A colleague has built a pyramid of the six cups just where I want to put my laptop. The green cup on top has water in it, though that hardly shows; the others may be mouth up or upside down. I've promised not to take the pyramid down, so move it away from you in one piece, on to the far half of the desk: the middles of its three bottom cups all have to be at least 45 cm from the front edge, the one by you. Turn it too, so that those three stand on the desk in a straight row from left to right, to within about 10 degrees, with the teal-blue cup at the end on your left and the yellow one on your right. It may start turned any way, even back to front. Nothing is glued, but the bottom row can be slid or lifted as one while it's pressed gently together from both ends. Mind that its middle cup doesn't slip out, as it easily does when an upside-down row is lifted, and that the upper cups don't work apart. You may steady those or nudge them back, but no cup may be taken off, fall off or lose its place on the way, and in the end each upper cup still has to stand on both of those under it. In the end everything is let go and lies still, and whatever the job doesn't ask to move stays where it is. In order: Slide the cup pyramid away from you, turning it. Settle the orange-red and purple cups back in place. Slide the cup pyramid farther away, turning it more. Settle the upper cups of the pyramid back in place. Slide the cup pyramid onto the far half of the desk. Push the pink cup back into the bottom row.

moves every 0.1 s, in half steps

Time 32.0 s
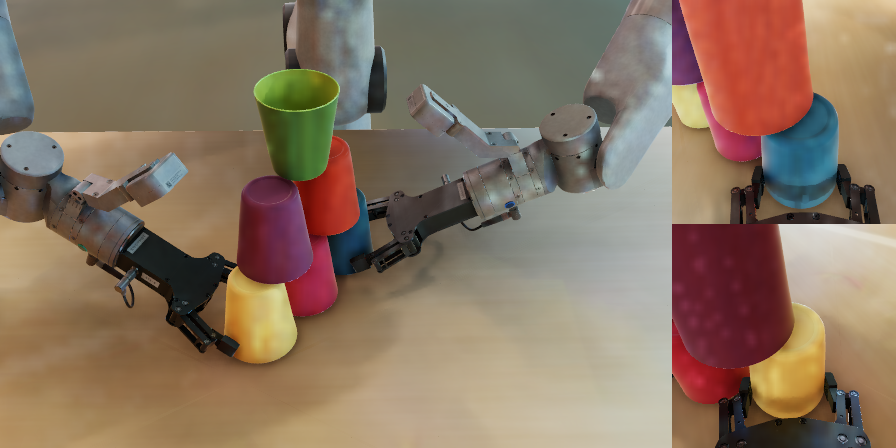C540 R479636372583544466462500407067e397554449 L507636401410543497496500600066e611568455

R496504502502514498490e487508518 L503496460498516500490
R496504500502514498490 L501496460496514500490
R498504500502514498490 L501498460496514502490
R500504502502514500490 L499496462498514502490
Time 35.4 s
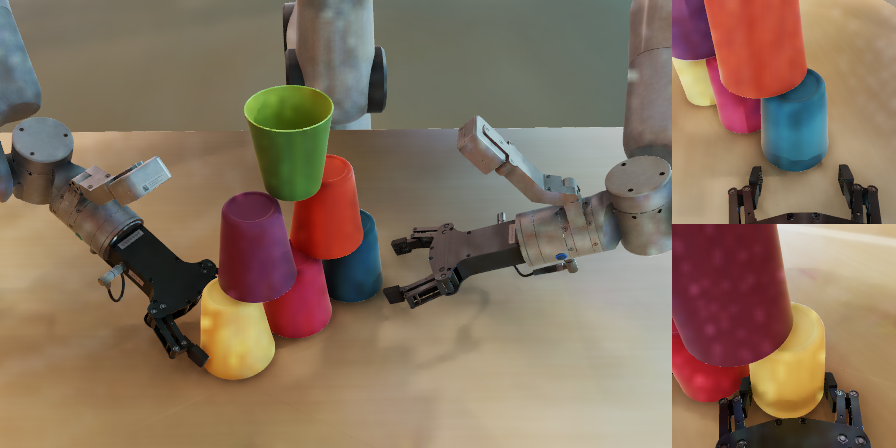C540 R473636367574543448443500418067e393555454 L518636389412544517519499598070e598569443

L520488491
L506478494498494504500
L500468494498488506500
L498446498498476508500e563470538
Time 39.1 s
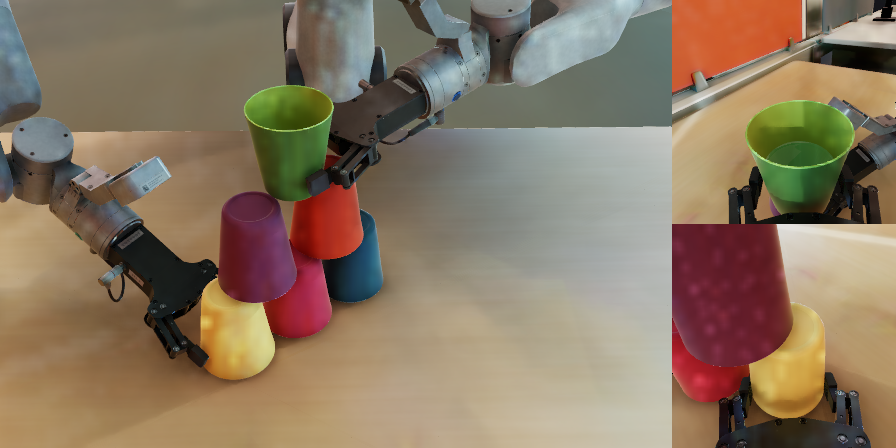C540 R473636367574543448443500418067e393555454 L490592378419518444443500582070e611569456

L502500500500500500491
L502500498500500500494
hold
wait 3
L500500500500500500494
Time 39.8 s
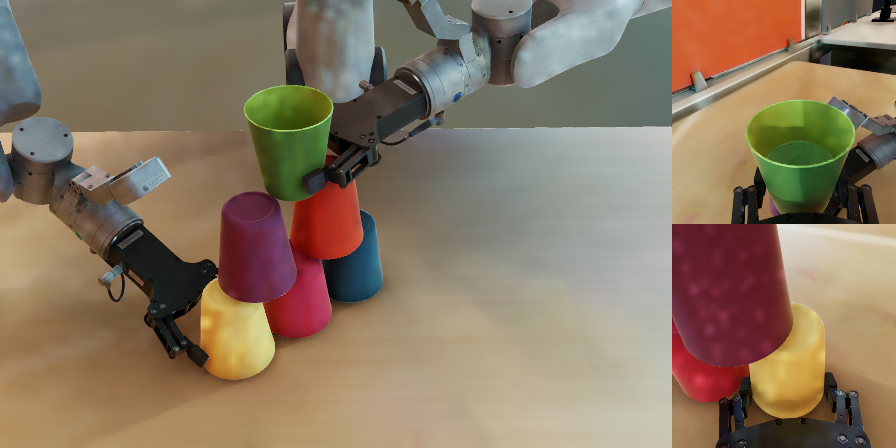C540 R473636367574543448443500418067e393555454 L490592378419518444443500582062e611569456

L500500500500500500494
L500500500500500500495
L500500500500500500505
hold
L500500500500500500490
hold
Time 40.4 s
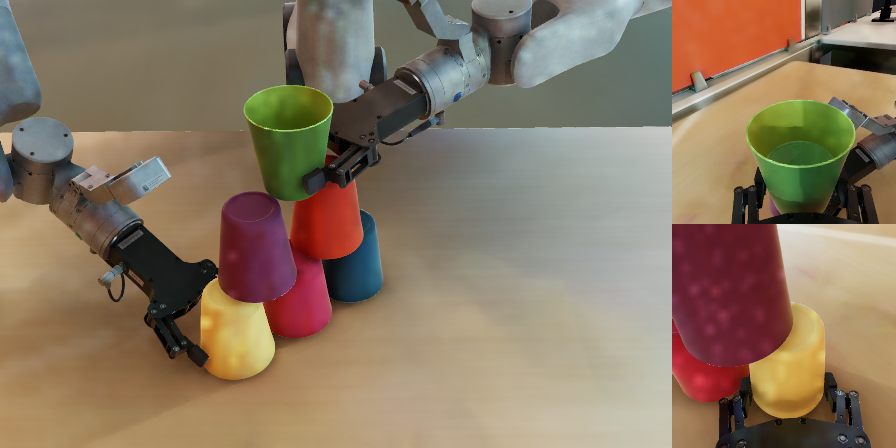C540 R473636367574543448443500418067e393555454 L490592378419518444443500582061e611569456

hold
hold
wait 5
R500500500500502500514
hold
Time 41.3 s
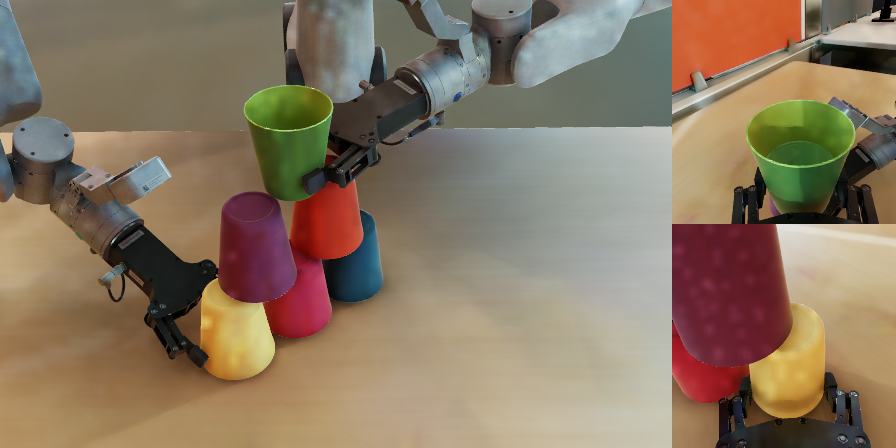C540 R473636367573544448442500418068e393555454 L490592378419518444443500582061e611569456

hold
R500494498
R500494498
R500496498
R492494506
R480494513
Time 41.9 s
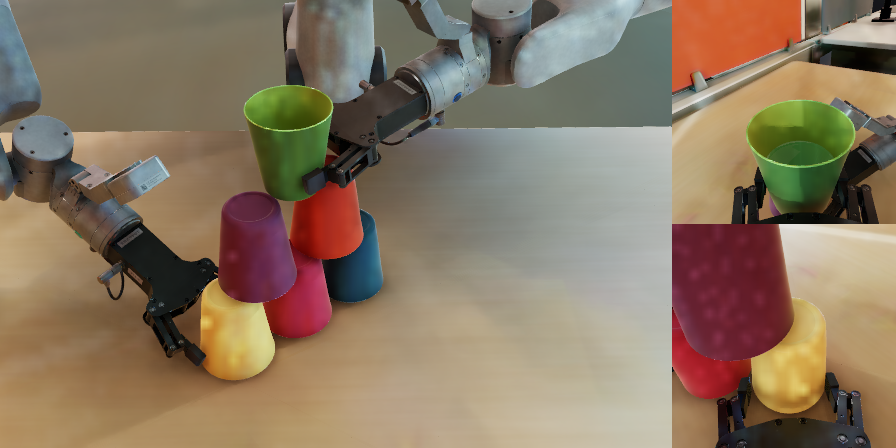C540 R473636368573543448442500419070e392554455 L490592378419518444443500582061e611569456

R475488521
R475480527
R487456528
R497440528
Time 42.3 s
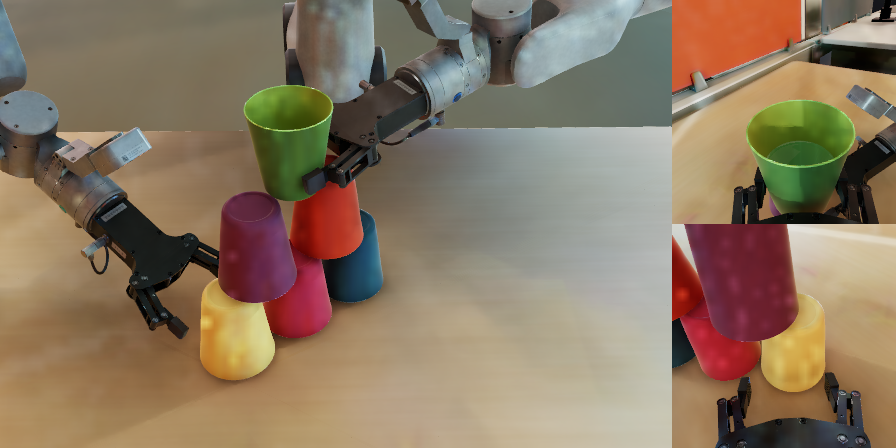C540 R468630374573544448442501419070e387550461 L490592378419518444443500582061e611569456

R503446518498498500500
R512446510
R522442507
R522446505
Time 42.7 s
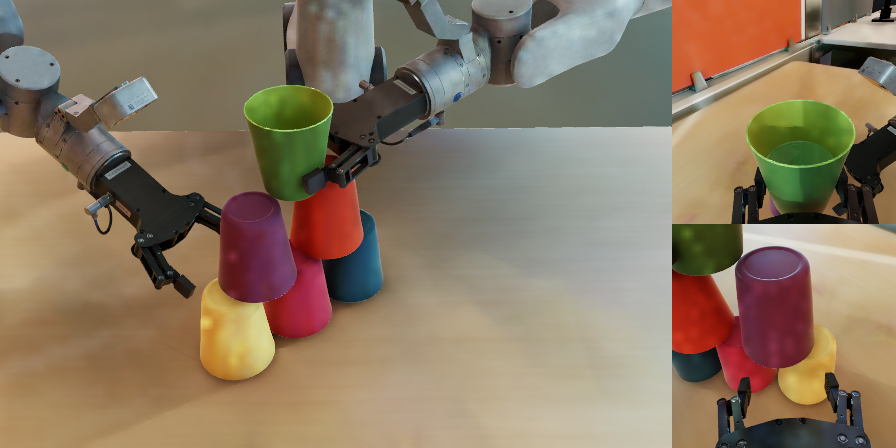C540 R471620377574544448443500418070e384545465 L490592378419518444443500582061e611569456

R524462495
R526474489e502506498
R524480489e504510496
R522494491
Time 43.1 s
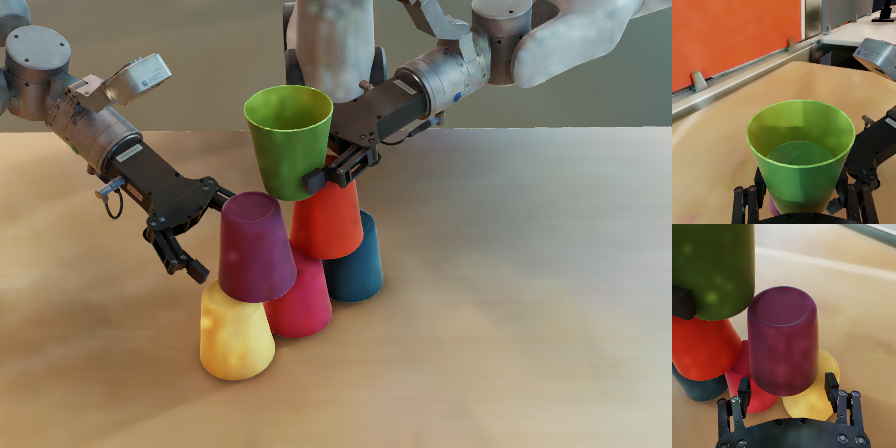C540 R476615375574543448442500418070e384545465 L490592378419518444443500582061e611569456

R520502489
R516502490
R510502490
R508500492
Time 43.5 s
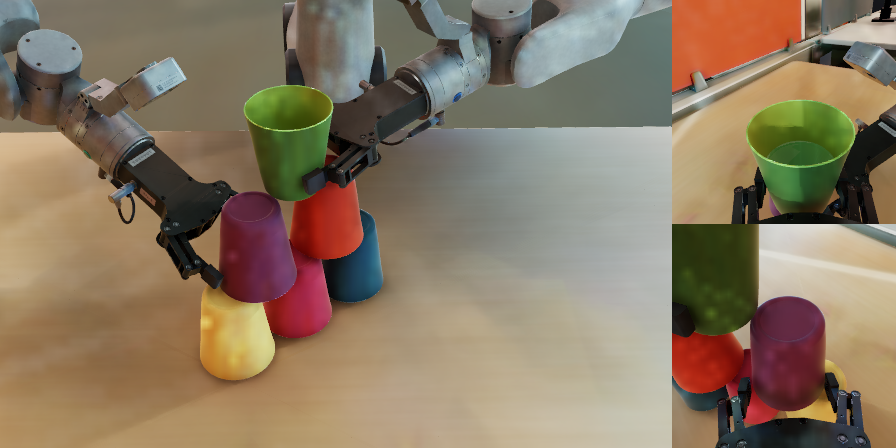C540 R479615374574543448443500418070e386546463 L490592378419518444443500582061e611569456

R504500494500498500495
R502500496500498500495
hold
hold
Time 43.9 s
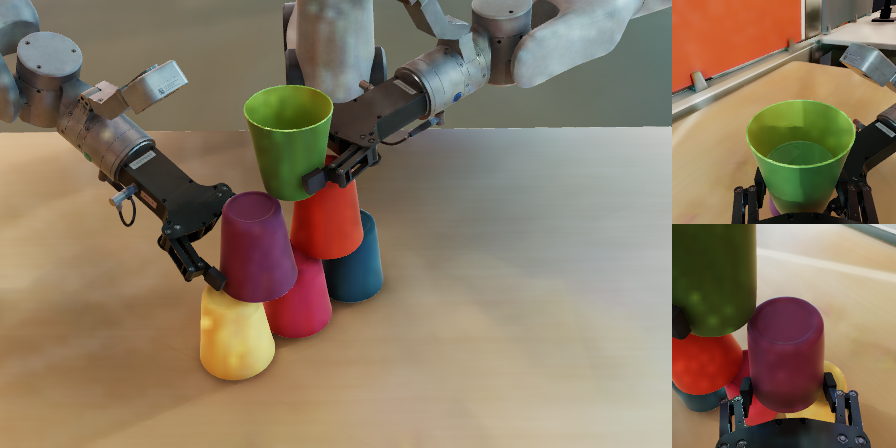C540 R479616373574544449443500418066e386547462 L490592378419518444443500582061e611569456

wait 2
R500498498500500500494
R500498498500500500494
R500498498500500500495
R500498498500502500505
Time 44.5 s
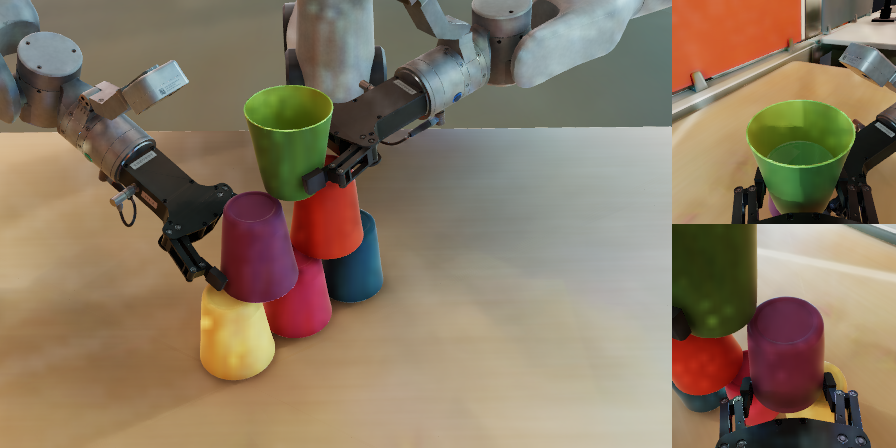C540 R479615373574544449443500418066e386547462 L490592378419518444443500582061e611569456

hold
hold
R500500500 L500498500
R502500502 L500498498
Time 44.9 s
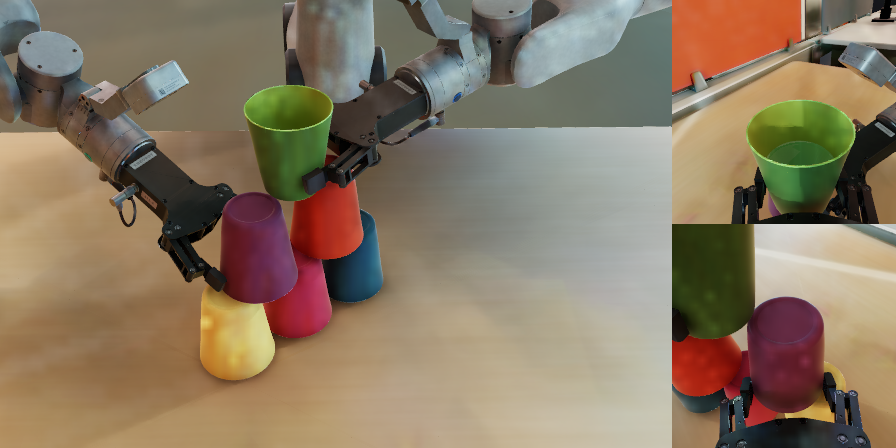C540 R479615373574544449443500418066e386547462 L490592378419518444443500582061e611569456

R502500504 L498498498
R504502506
R504502506 L498500498
R504502506 L498500496
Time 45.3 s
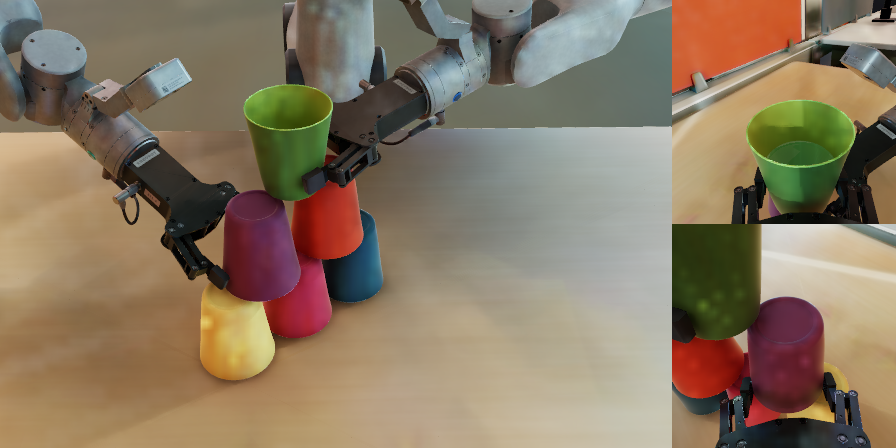C540 R480615373574544448443500418066e386547462 L490591378419517444443500582061e611569456

R504502506 L498500496
R502502504 L498502498
R502502504 L498504500
R500504502
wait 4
L502502502
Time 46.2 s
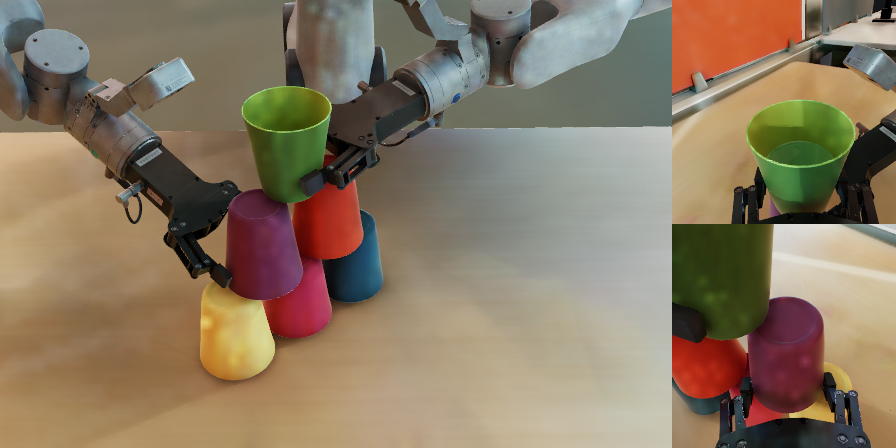C540 R480615374574544448443500418066e386547462 L490591377419517444443500582061e610569456

L502502502500500500514
L500500502500500500510
L500500500500500500508
hold
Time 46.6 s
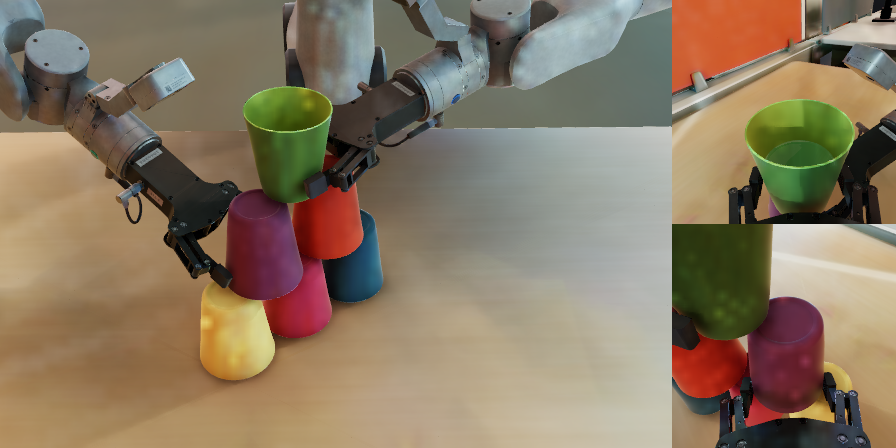C540 R480615374574544448443500418066e386547462 L490592377419517444443500582070e610569456

hold
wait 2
L510498508
L520498513
L531498521
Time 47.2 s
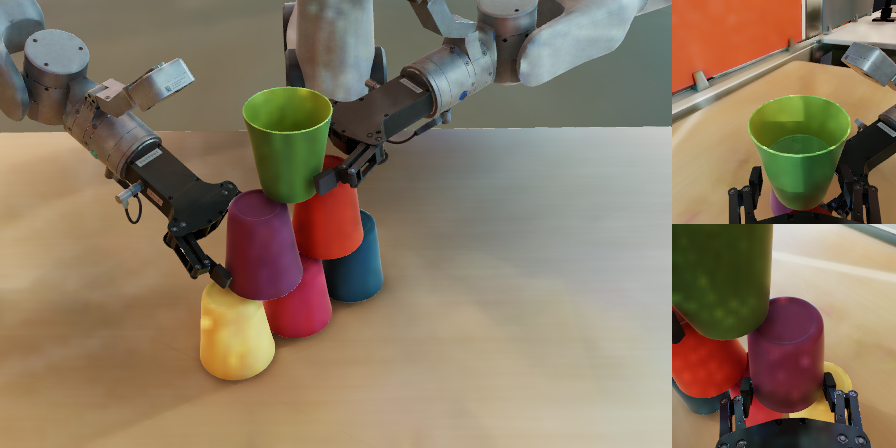C540 R480615374574544448443500418066e386547462 L492592378419518444443500582070e612568457

L535498525
L541504531504496496500
L547510535508492492500
L545524537510490490500
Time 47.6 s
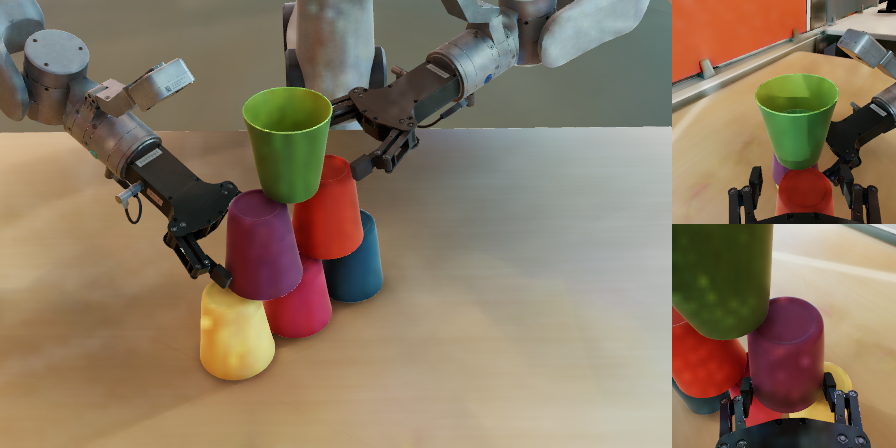C540 R480615374574544448443500418066e386547462 L501593385422522442440499580070e619564465

L541536537510490488500
L533550537510490488500
L527556533510490488500
L513562528512490488500
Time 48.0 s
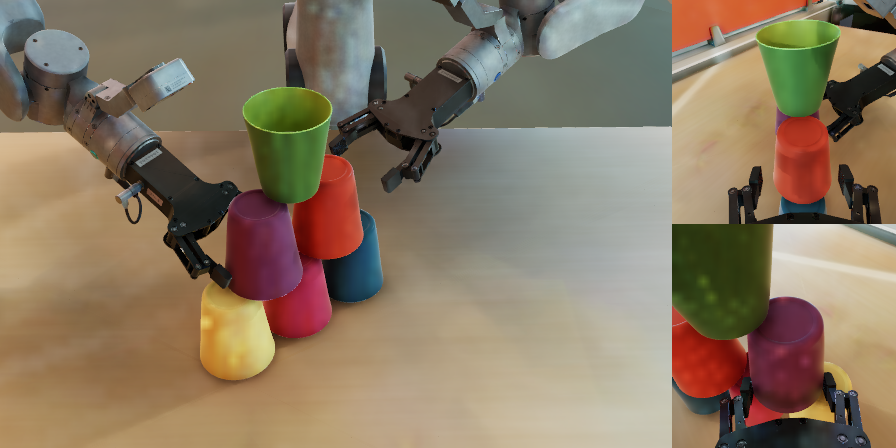C540 R480615374574544448443500418066e386547462 L508603391429533438434500575070e622563470

L505562520510492490500e492526510
L490554508508494492500e484536500
L486546496508492494500
L480528485506492494500
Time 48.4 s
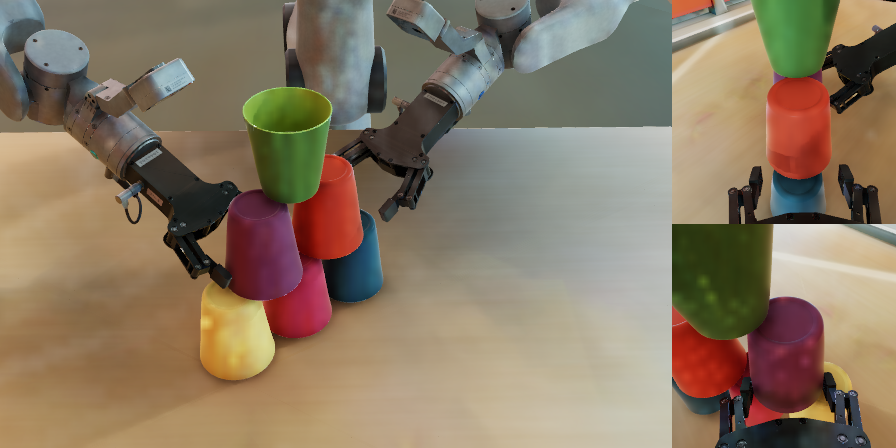C540 R480615374574544448443500418066e386547462 L507614392435541436430500571070e619568469

L477516481506494494500
L475504479
L479498477
L485498480
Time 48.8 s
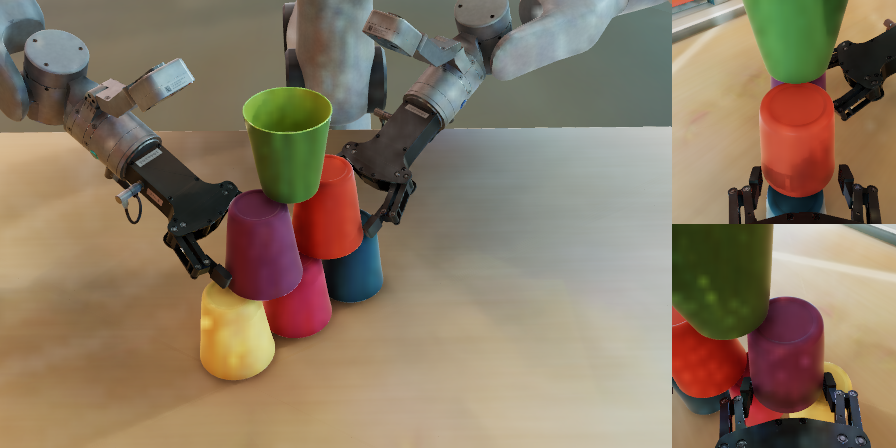C540 R480615374574544448443500418066e386547462 L503615389437544436429500570070e615572465

L490498484
L494498490500500500495
L498498494500500500495
L500496496
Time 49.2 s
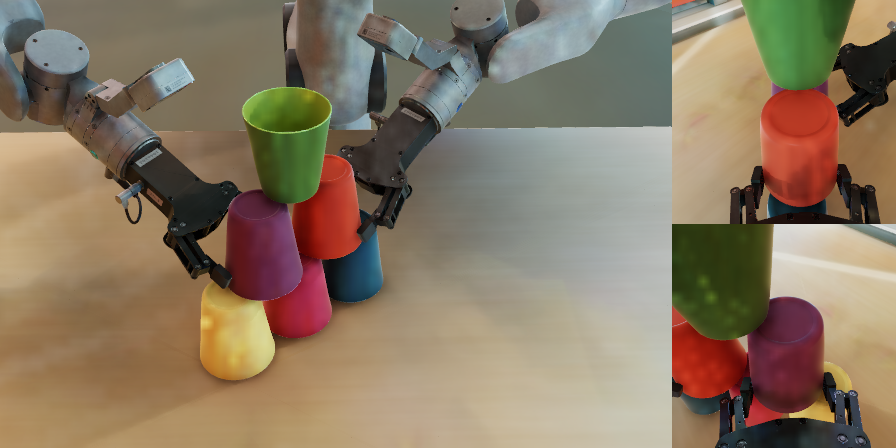C540 R480615374574544448443500418066e386547462 L501616388437544436429500570067e614572464

hold
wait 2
L500498498498500500494
L500498500500500500494
L500500500500500500494
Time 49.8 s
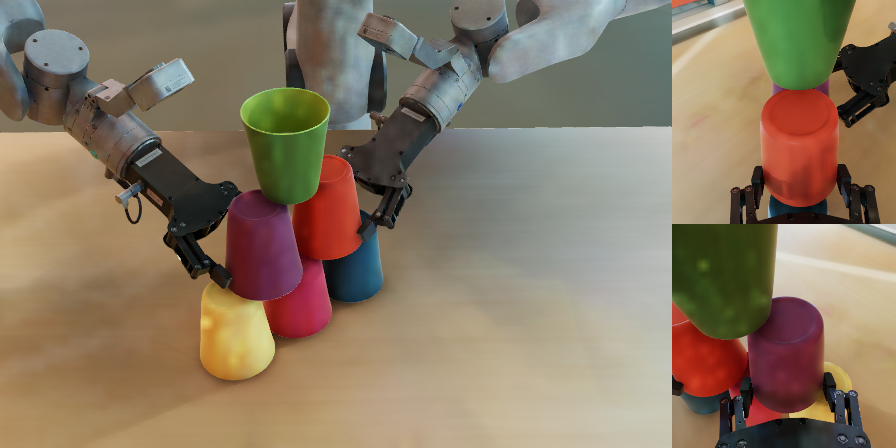C540 R480615374574544448443500418066e386547462 L502615387437544436429500570066e614572464

L500500500500500500505
hold
R500498500
R500496500 L500502500
R500496500 L498502498
L496502496
L496502494
L498502494
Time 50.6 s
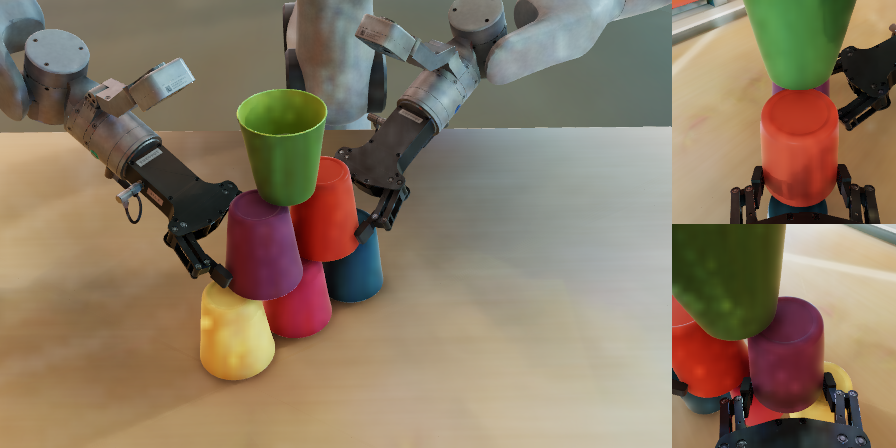C540 R480615374574544449443500418066e386547462 L501615387437544436429500570066e613573463

R500498500 L498500496
R500500500
R500500500500500500514 L502500498500500500514
R500500500500500500505 L502500498500500500505
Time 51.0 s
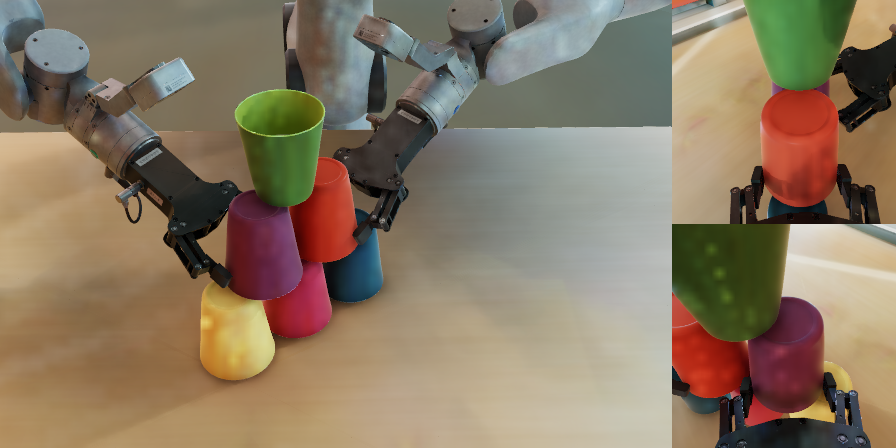C540 R480615374574544449443500418068e386547462 L500615386437544436429500571068e613573463

hold
hold
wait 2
R490500506 L508500508
R480500513 L517498518
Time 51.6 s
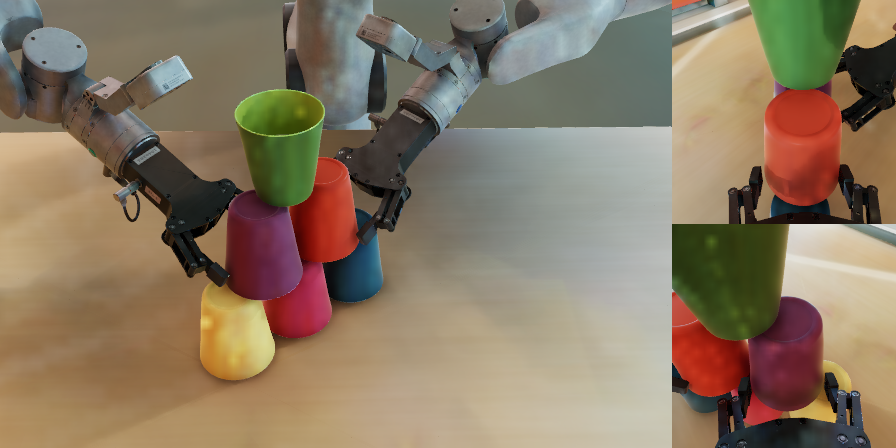C540 R480615375574544448443500418069e386546463 L501615386437544436429500570070e613573463

R471502521 L521502523500496500500
R465506525 L519508525500494500500
R453518527 L519520529500492500500
R445526530 L521530531500488500500
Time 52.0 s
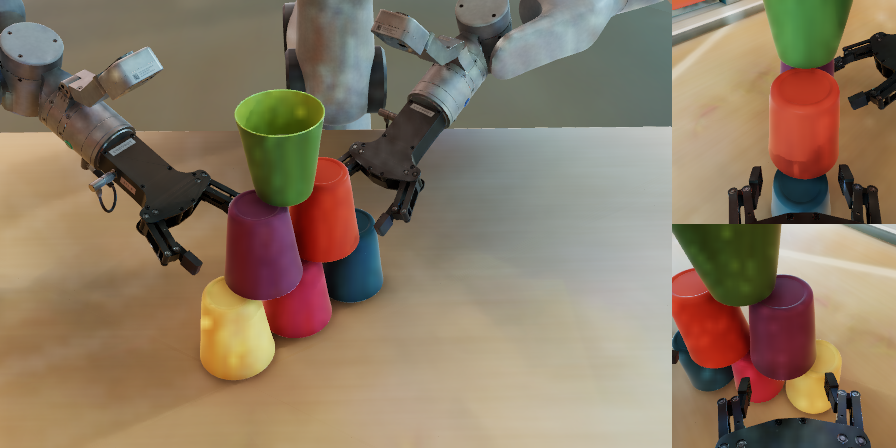C540 R472616379574543448443500418069e383545469 L506617391441543432425501566070e616572468

R443544522 L517540533502488500500
R442556510 L515544534502488500500
R456552505 L511536526502490500500
R478556489 L507540524504490500500
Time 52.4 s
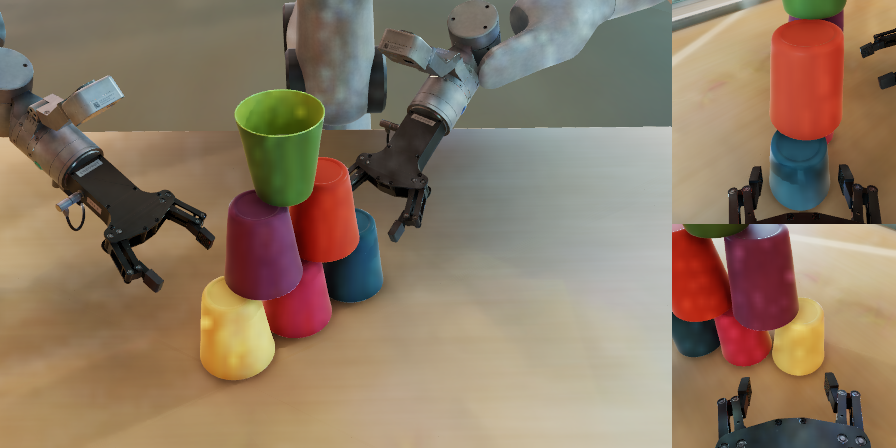C540 R462624380574543448442500418069e382546470 L509624395447543427419501559070e616575472

R495564474 L507544522502490500500e489530524
R501558476e521540469 L505542520502492500500e489528524
R517542475e521538473 L504540512502490500500
R527528469500498500500 L500536504500490500500
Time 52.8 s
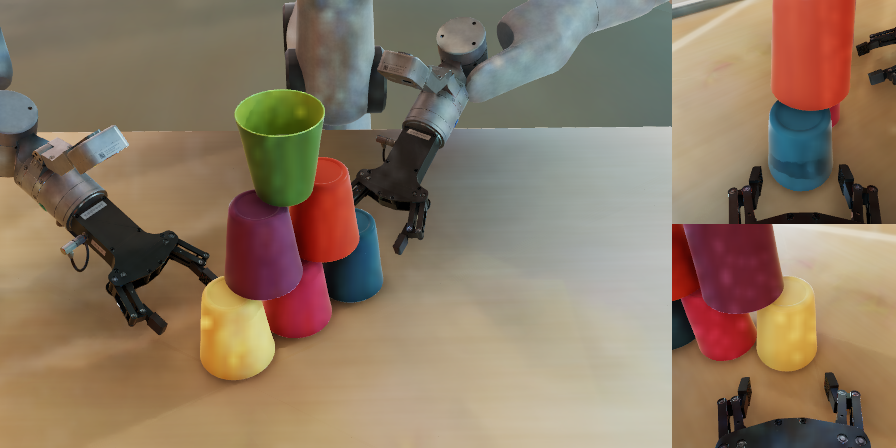C540 R464633375574543449443500418069e386552464 L511631398452544424416501554070e613580475

R529520475 L498532506502492500500
R523512479 L494522500
R522508483 L492514492500496502500
R520506485 L492510490500496502500
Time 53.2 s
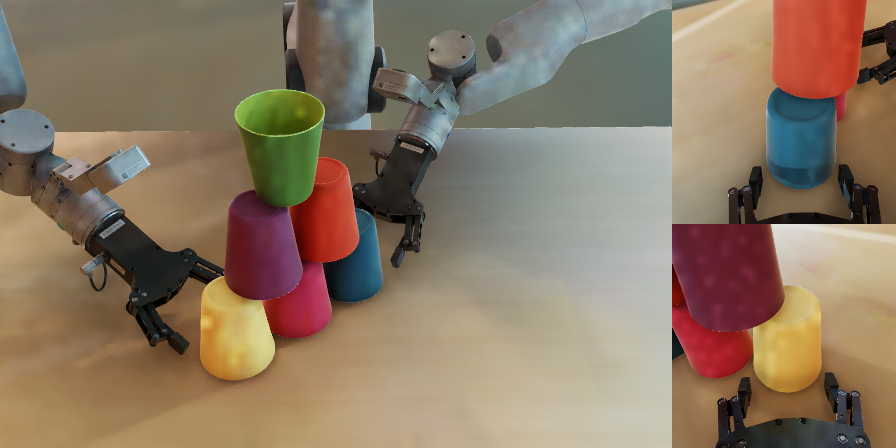C540 R469635371575543449444500417069e390555460 L510635397455544422414500550070e611583475

R512504490 L494506496
R510502490 L494502494
R510502490 L494502490
R512502490 L492502486
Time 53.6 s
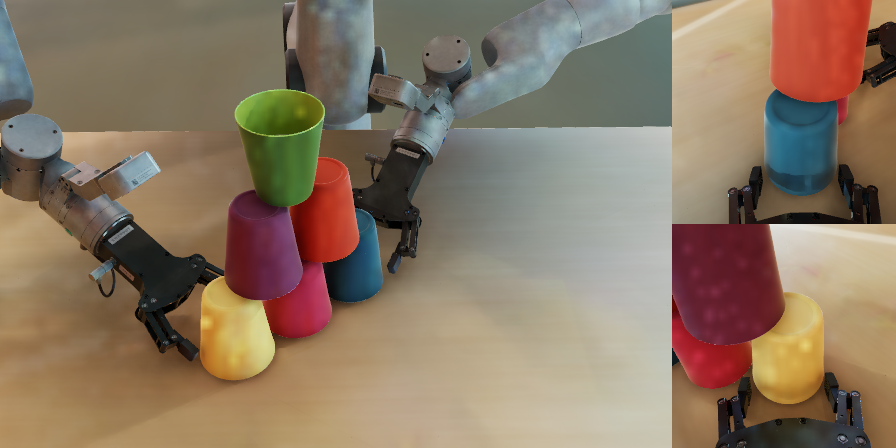C540 R471636369575543449444500417069e391556458 L509636395455544422413500550070e609584474

R510502492 L492502488
R510502490 L492500490
R510502490 L494500490
R506500494 L496498494
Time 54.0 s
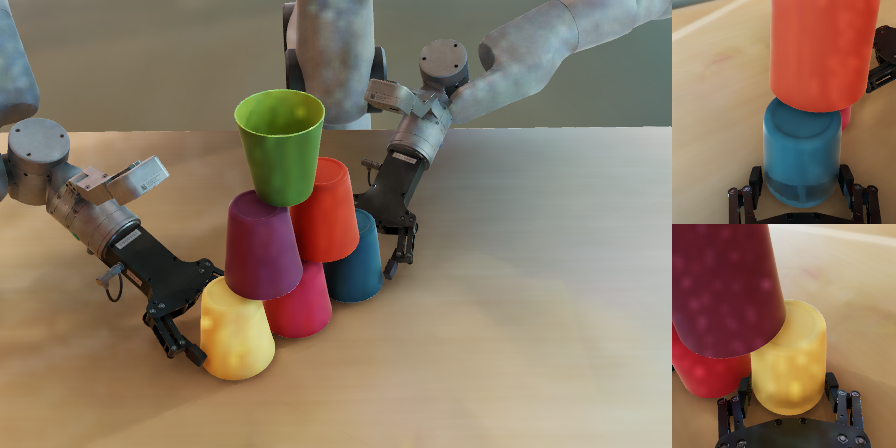C540 R473636368575543449444500417069e392557457 L508636393455544422413500550070e608585472

hold
hold
hold
R474498515 L504498510
R451496534 L509498522
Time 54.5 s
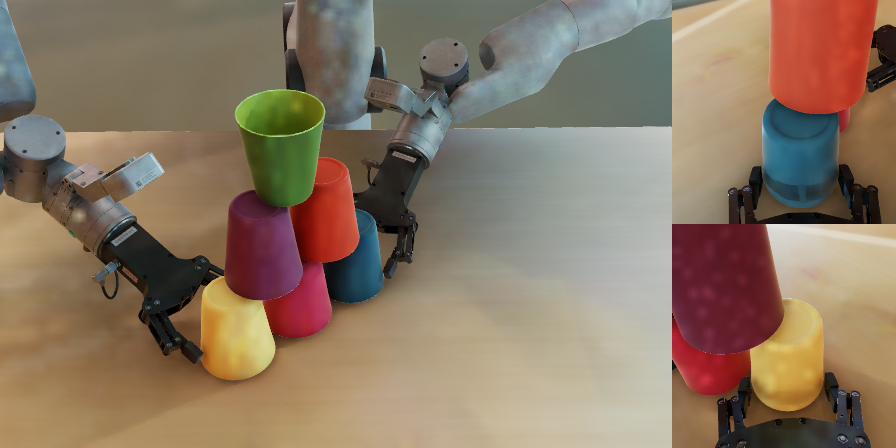C540 R470635369575543449444500417069e391556458 L508636394455544422413500550070e608584473

R461500525 L509500518
R479498519 L511486520
R487488518 L513468524
R487476518500498498500 L511448520
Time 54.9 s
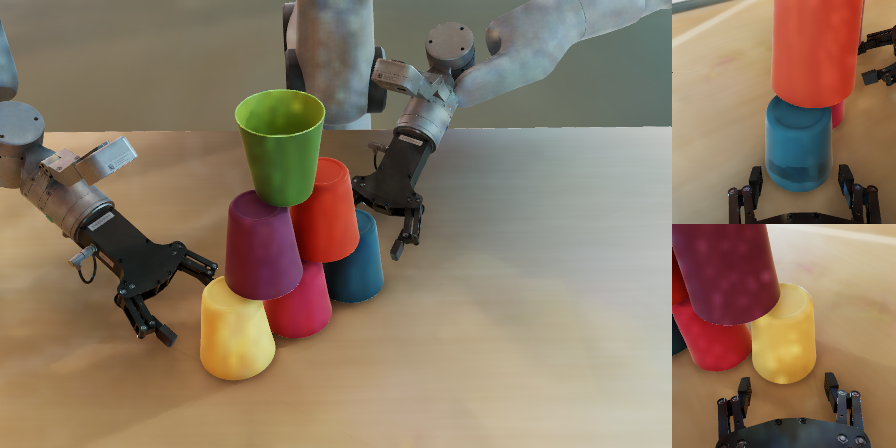C540 R465633373575543449443500417069e388554462 L510631398455544422413500550070e611582475

R494468516498496496500 L506432512
R498474510 L502444502
R498452516496496494500 L498442494e504496502
R501424528494492488500 L496432490e500498498
